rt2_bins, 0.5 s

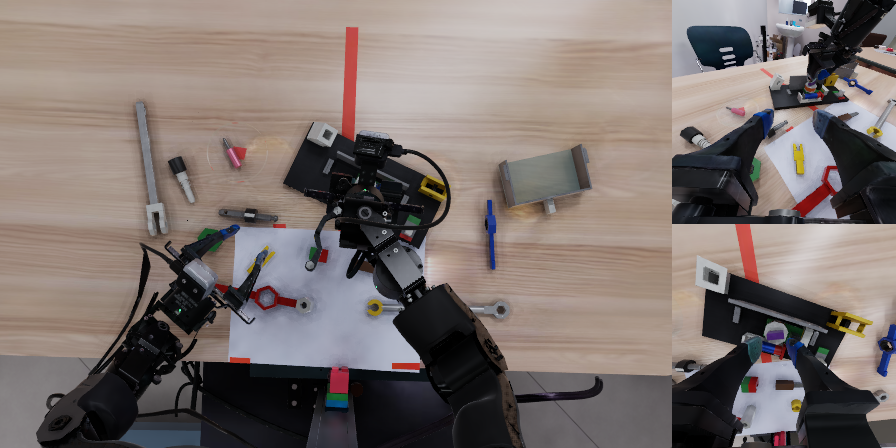R 359 -19 63, 33 -4 -94, -10 -99 0, 30. L 269 147 95, 76 -63 -15, -63 -78 7, 48. Camera 222 20 1209, 7 0 -100, 4 -100 0

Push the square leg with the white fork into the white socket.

0 110 114 160 141 87 155 63 154 173 114 147 164 188 124
